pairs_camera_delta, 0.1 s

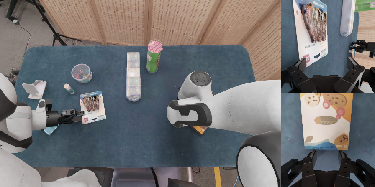R 209 72 869, 1 38 93, -68 68 -27, 46. L -294 114 821, 85 -1 53, 48 -44 -76, 85. Camera 862, -1 -38 -93

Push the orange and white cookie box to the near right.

R: position x=+17 y=+11 z=-2 rotation rx=+0.1 ry=+0.6 rz=+1.4 grip=+1 | L: position x=-5 y=+0 z=-3 rotation rx=-0.1 ry=+0.1 rz=-0.1
